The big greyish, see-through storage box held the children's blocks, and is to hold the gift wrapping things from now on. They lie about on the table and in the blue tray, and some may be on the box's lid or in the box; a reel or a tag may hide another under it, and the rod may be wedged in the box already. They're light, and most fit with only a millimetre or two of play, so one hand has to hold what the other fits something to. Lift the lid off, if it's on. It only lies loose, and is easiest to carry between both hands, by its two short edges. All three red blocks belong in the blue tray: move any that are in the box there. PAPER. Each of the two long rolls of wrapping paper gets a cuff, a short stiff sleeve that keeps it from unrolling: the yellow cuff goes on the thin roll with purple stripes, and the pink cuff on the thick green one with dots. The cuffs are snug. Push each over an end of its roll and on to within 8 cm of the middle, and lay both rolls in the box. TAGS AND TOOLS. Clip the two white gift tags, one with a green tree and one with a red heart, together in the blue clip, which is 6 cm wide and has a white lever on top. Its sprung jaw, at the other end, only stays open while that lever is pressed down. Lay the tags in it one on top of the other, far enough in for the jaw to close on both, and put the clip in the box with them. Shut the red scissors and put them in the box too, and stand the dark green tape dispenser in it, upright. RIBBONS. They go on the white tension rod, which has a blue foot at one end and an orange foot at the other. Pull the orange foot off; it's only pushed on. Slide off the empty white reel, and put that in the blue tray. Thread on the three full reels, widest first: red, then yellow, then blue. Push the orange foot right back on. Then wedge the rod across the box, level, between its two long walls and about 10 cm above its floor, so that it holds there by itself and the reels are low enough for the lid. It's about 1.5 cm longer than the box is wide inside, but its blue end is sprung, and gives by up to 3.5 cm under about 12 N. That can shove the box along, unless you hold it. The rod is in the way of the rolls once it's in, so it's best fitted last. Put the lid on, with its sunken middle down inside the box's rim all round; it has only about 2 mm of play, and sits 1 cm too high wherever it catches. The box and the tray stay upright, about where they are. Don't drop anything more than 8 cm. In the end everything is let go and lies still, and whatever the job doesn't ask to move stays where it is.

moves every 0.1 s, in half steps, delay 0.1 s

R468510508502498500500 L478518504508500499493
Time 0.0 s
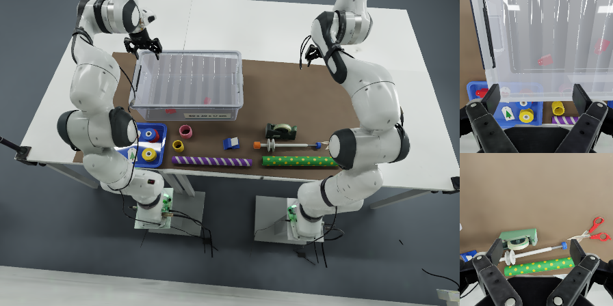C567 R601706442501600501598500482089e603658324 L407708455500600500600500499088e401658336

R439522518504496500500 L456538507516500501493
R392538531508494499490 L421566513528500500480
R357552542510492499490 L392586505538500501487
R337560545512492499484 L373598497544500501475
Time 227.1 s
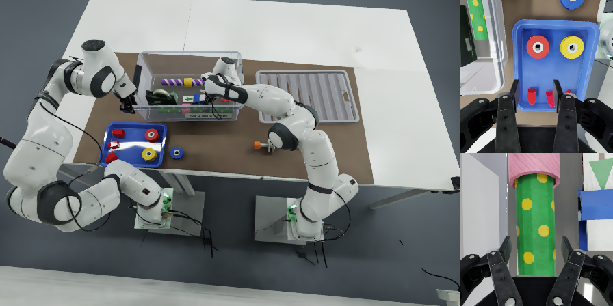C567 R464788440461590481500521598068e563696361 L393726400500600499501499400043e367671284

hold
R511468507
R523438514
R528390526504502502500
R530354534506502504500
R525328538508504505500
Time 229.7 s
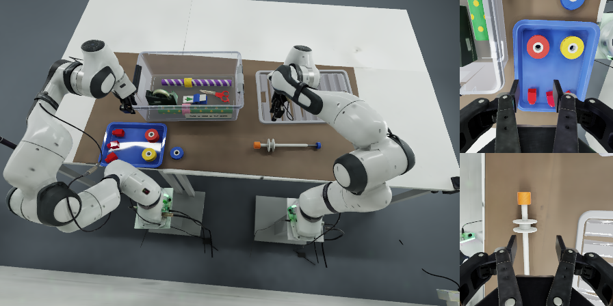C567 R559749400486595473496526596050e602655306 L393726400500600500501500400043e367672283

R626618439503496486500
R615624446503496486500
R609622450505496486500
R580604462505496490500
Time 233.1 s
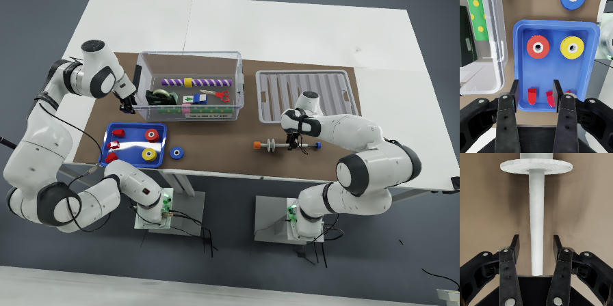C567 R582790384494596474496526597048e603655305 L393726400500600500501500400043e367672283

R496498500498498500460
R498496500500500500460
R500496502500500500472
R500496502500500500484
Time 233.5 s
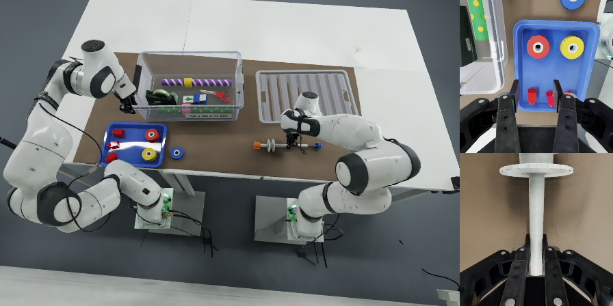C567 R582791383494596474495526596016e603655306 L393726400500600500501500400043e367672283

R500496502500500500484
R500496502500500500484
R500496502
R500496502
R502496502
R502496500
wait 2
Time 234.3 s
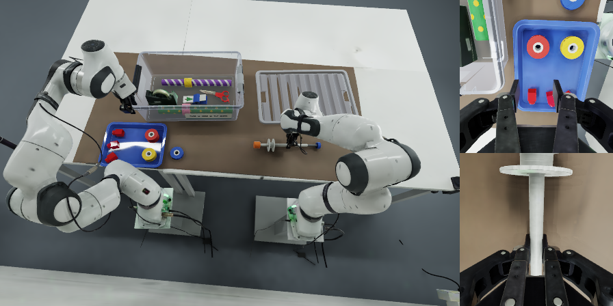C567 R582790384494596474495526596016e603655306 L393726400500600500501500400043e367672283

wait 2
R498466500 L532498502499498492500
R494436502 L564496502499500484500
R469394516508502497490 L608492501500500474500
R448364526516504497490 L640492500500500468500
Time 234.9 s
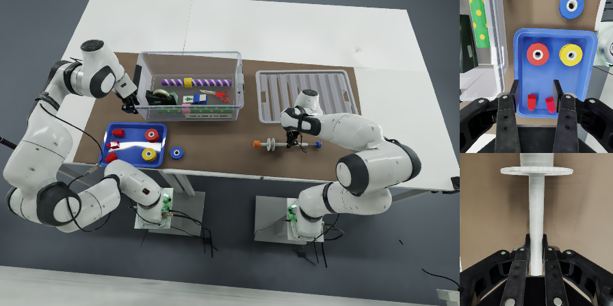C567 R580785385494596472494527596016e604655303 L400725400508600500502500400043e366672284

R426348533524506494490 L662492499500502464506
R412344534526506492490 L672496496499502462506
R408348534527508490490 L674498496499502460509
R408354538525508490490 L674498496499502460500
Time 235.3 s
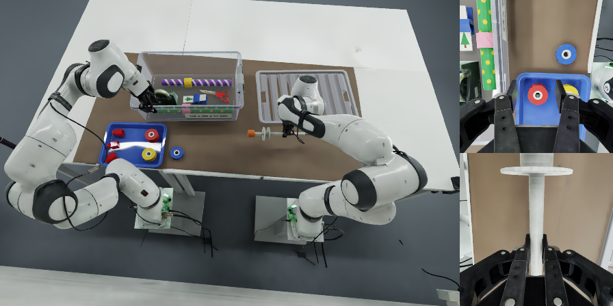C567 R568762391495598483495516599016e605656294 L426722400530595500501500400049e364671288

R415364540525510490490 L672498494499502460505
R421370544523510490490 L672498494499502460500
R439394540519508489490 L674498492499502460505
R454414535517508489490 L674500492499502460500
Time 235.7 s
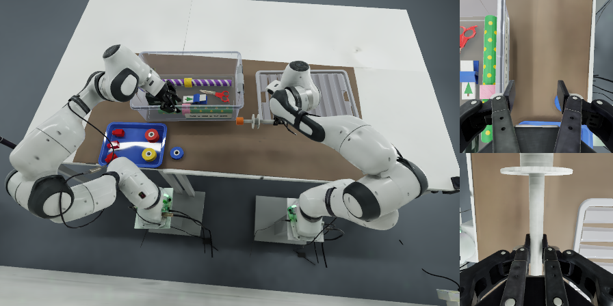C567 R554741396495600495497505600016e605656289 L452721400551586500501500400054e362670294

R476450526511506489490 L674500492499502460505
R493480519507506491490 L674500492501502462500
R503500516503506492490 L668504492502502464500
R507508514501506492490 L662510493502504466500
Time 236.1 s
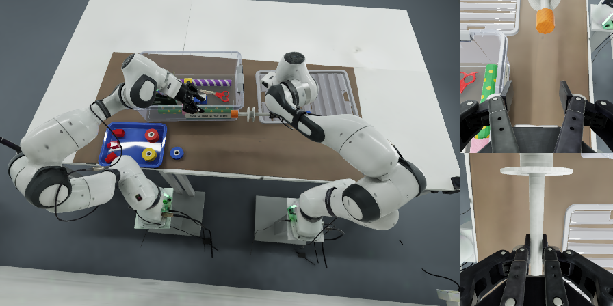C567 R550734397496600499497501600016e604656289 L479719400569572501503499400059e362667303

R507508514501506492490 L630524495502506476500
R507506514501506492490 L600536497503508486500
R503504512502506494490 L558530498506506496500
R501502508 L530518498506506500500
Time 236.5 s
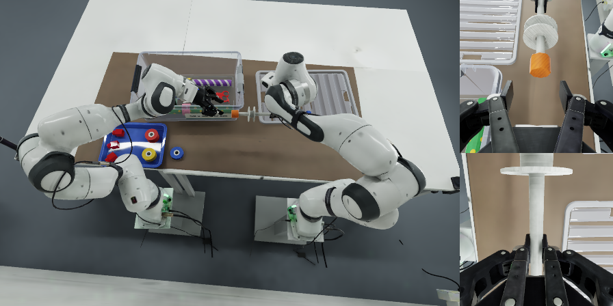C567 R551735398499600499499501600016e604656290 L496723399577564500503497400059e365664313

R500500506 L512504497506506500500
L506496496506506498500
L506494496506506498500
L506494496506506498500
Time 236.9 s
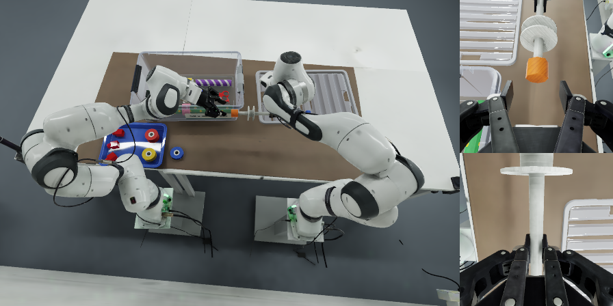C567 R550735399500600499500501600016e603656291 L497724400576565501503498400059e367663315

L506494496504506498500
L506496496
L504496496
L502498496
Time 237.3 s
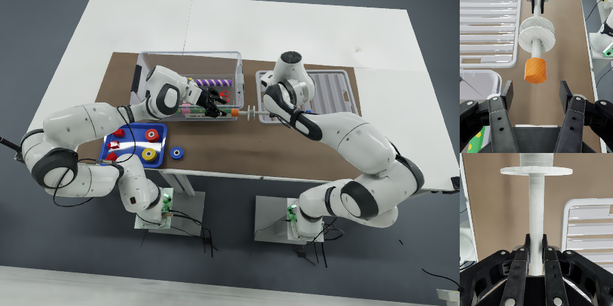C567 R551735399500600499501501600016e603656291 L497723399577564500501500400059e367663315

hold
hold
hold
L514514503498502498500
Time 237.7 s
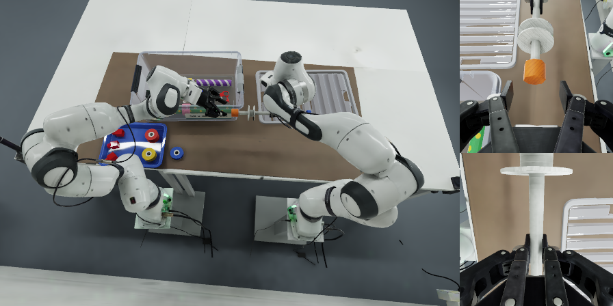C567 R551735399500600499501501600016e603656291 L497723399577564500500500400059e366663316

L530530504498504496500
L545544507
L555554510
L557558510
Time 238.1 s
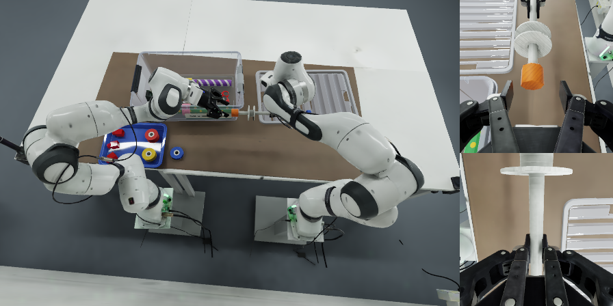C567 R551735399500600499501501600016e603656291 L502726399579561497498498400059e368663320

L555554510502498506500
L539538513502498506500
L523522514
L509510515
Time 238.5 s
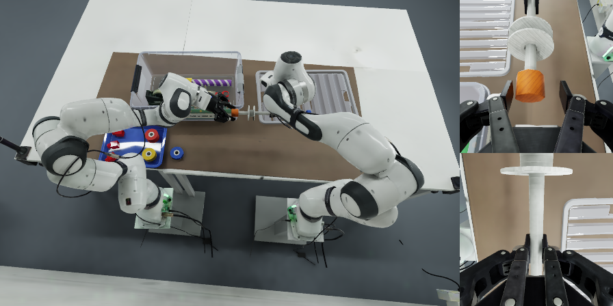C567 R551735399500600499501501600017e603656291 L508732398578562497498498400059e373661324

L503504514
L501504512
L503506508
L503506508
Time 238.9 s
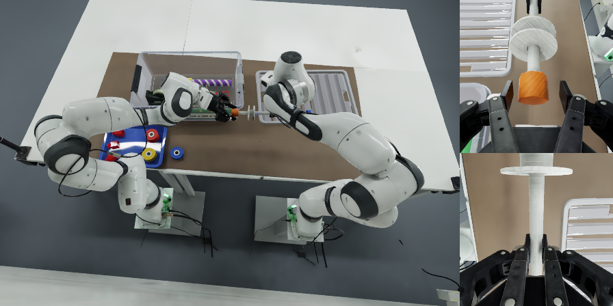C567 R551735399500600500501500600017e603656291 L508732399578562498498499400059e375661325

L502506506
L502506506502500502460
L502504504500500500460
L500502502500500500460
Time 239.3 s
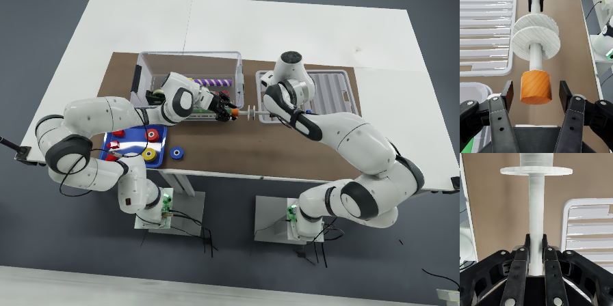C567 R551735399500600500501500600016e603656291 L509733400578563498498499400044e376660325

L500500500500500500460
L498498500500500500463
L498498500500500500463
L498498500500500500463
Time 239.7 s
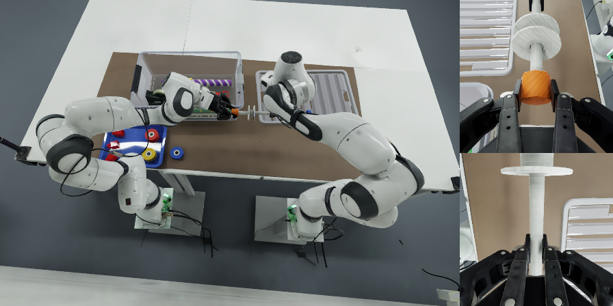C567 R551735399500600500501500600017e603656291 L509733400578563498498499400036e376660325

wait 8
L484498499
L470498500
L458498499
L444500498
L435500494
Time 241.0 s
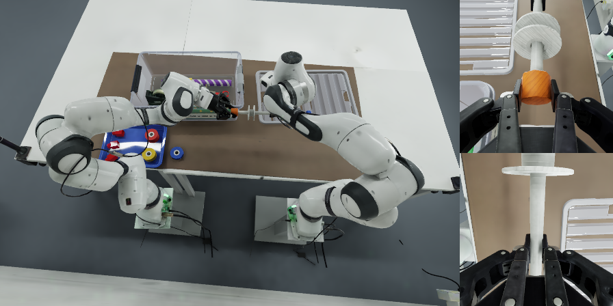C567 R551735399500600500501500600017e603656291 L507733401578563499499499400036e375660324

L431500491
L449496483
L466496478
R498496502 L482498471
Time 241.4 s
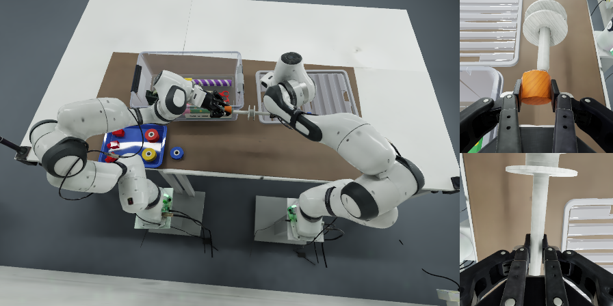C567 R551735398500600499500501600017e603656291 L500733404578563500501499400036e372661322

R496496502 L490500469
R496498502 L490502471
R496498502 L490502471
R496498502 L490500475
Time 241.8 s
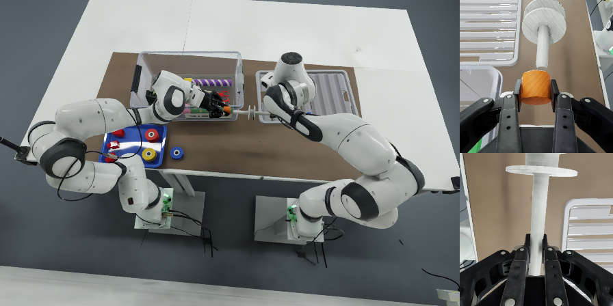C567 R551735398500600500500500600017e603656290 L499734402578563499499500400036e370662321

R496498502 L493498482
R496498502 L495496488
R496498502 L498498496
R496498502
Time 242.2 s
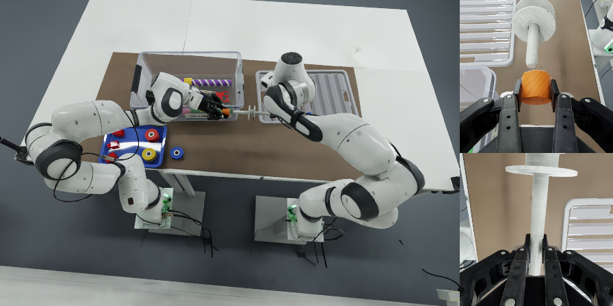C567 R551735398500600500500500600017e603656290 L498733399578562498497500400036e368663321

R496498502 L500502504
R496498502 L502502506
L502502506
L502502504
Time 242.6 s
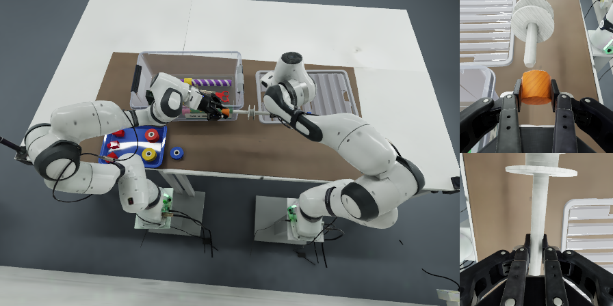C567 R551735399500600500500500600017e603656290 L498733399578562498498499400036e367663320

L502502504
L502502506
L502502506
L502502504
L502502504
L502502504
L502502504
L502502504
L502502504
L502502504
L502502504
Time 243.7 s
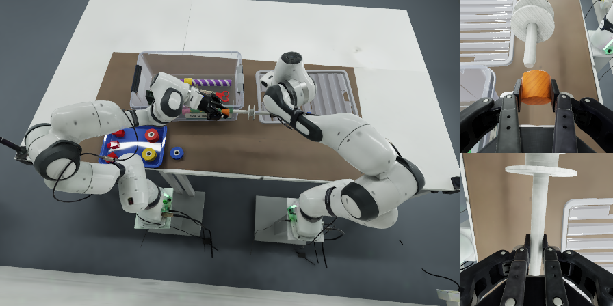C567 R551735399500600500501500600017e603656290 L498733400578562498498499400036e368663320

hold
hold
hold
hold
